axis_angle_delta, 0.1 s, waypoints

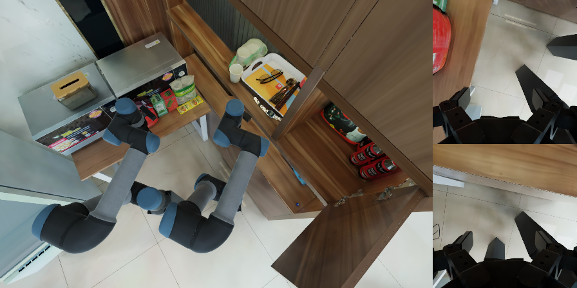R 312 -231 317, 3 -3 -100, -72 -70 0, 85. L 331 230 310, 1 -1 -100, -68 -73 0, 85. Camera -135 -132 1312, 37 -1 -93, -3 -100 0

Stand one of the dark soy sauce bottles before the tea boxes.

right position: -7.1 -4.8 5.0; rotation: -0.37 -0.22 -0.90 27.8; gripper: 8.0
left position: 3.3 8.9 5.0; rotation: -0.67 -0.75 -0.03 10.9
